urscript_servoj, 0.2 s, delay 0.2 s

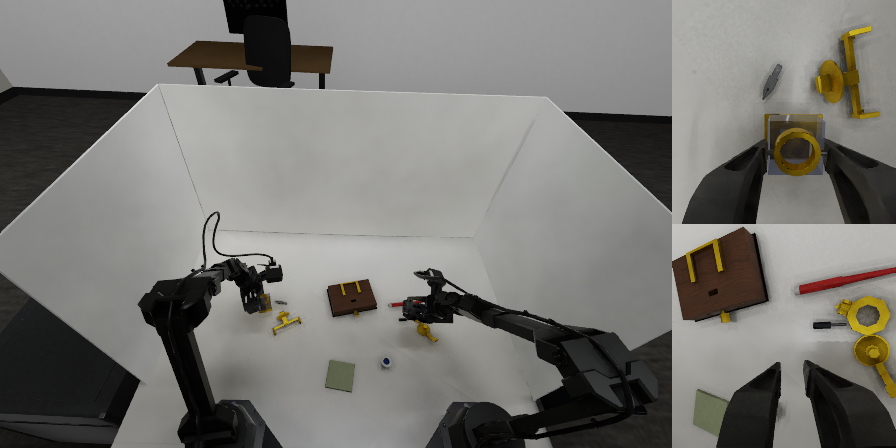R joints 10 -4 52 40 22 -20, 311 -182 121, 34 33 -88, -1 -94 -35, 19. L joints 6 19 26 -22 44 97, 378 279 74, 6 -25 -97, -97 -25 0, 44. Camera -114 69 943, 70 -3 -72, -1 -100 3
servoj([0.1663, -0.0745, 0.9096, 0.6975, 0.3918, -0.3572]) # right
rq_move(183) # right
servoj([0.1035, 0.3275, 0.4480, -0.3833, 0.7746, 1.6923]) # left
rq_move(91) # left

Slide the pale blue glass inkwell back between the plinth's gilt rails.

rq_move(184) # right
servoj([0.0966, 0.3203, 0.4445, -0.3837, 0.7720, 1.6756]) # left
rq_move(138) # left
